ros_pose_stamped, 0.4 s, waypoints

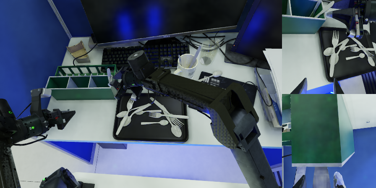R 394 200 123, 23 84 -50, -95 30 6, 30. L 212 299 206, 62 -47 -63, -18 -87 47, 30. Camera -2 3 723, 49 11 -87, 7 -99 -9
right_pose: {position: {x: 0.3943, y: 0.2004, z: 0.1228}, orientation: {x: -0.501, y: 0.706, z: 0.315, w: 0.389}}
right_gripper: {position: 0.0298}
left_pose: {position: {x: 0.2121, y: 0.2985, z: 0.2056}, orientation: {x: 0.902, y: 0.002, z: 0.345, w: 0.259}}
left_gripper: {position: 0.0304}

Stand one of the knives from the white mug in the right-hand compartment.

right_pose: {position: {x: 0.3729, y: 0.1621, z: 0.1636}, orientation: {x: -0.567, y: 0.674, z: 0.270, w: 0.390}}
right_gripper: {position: 0.0294}
left_pose: {position: {x: 0.2123, y: 0.2987, z: 0.2059}, orientation: {x: 0.902, y: 0.002, z: 0.345, w: 0.259}}
left_gripper: {position: 0.0299}
